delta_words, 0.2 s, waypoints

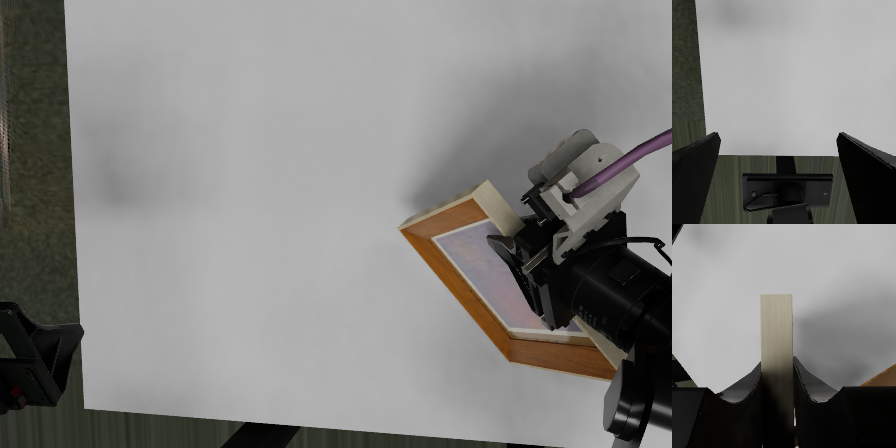R -11 606 -76, -72 54 45, 68 41 60, 17. L -432 564 -172, 1 87 49, 100 -4 5, 87. Camera 864, -24 96 -11, 97 25 0

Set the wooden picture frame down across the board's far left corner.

R left 22 down 7 near 6 tipnear 8 cw 17 tipleft 15 close 17 L right 21 up 5 away 3 tipaway 9 ccw 10 tipright 13
